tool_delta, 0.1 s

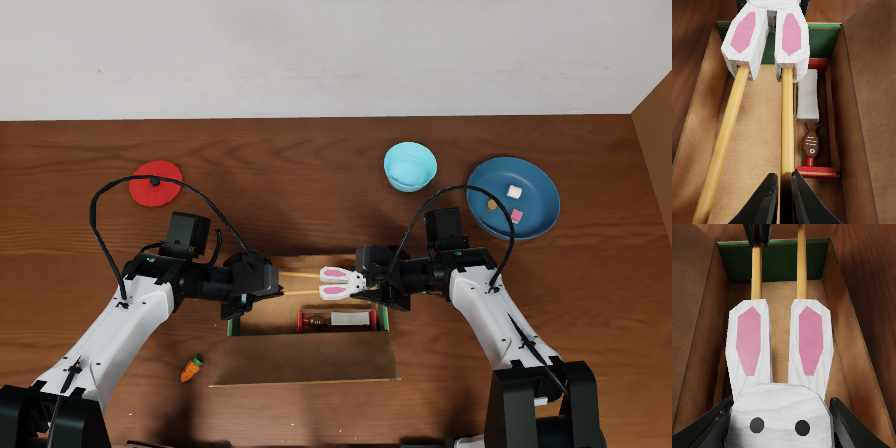R 47 768 226, -83 55 5, 6 0 100, 43. L -99 762 208, 80 60 4, 5 0 -100, 7. Camera 896, 1 91 41, 100 -1 0

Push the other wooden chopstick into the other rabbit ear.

R500500500500500500457 L503501503499501500493
